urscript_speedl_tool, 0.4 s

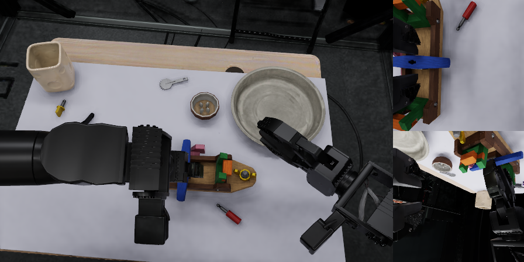R 131 557 251, -70 24 67, -26 -96 7, 26. L -34 672 204, 16 96 22, -99 15 8, 34. Camera 759, 0 91 41, 100 0 0

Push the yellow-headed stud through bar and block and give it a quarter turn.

speedl(in_tool([0.000, 0.000, 0.000, 0.00, 0.00, 0.00]), a=5) # right
rq_move(176) # right
speedl(in_tool([-0.044, 0.053, -0.123, 0.18, -0.02, -0.57]), a=5) # left
rq_move(147) # left
